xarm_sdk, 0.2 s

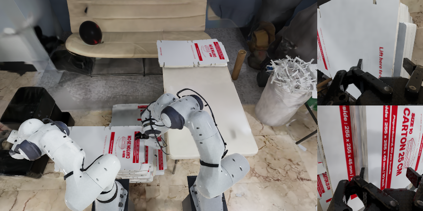R 388 126 -156, 2 59 -81, 3 81 59, 88. L 339 718 -167, -3 -61 -79, 2 79 -61, 88. Camera -181 16 1152, 56 -3 -82, -4 -100 1
right.set_servo_cartesian([388.5, 126.0, -155.6, 143.8, -0.4, 177.8])
right.set_gripper_position(850)
left.set_servo_cartesian([339.2, 718.0, -166.6, -142.5, -0.6, 178.2])
left.set_gripper_position(850)

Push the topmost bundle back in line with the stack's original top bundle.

right.set_servo_cartesian([387.0, 124.6, -152.2, 143.8, -0.4, 177.8])
left.set_servo_cartesian([339.3, 717.5, -167.2, -143.5, -0.5, 178.2])
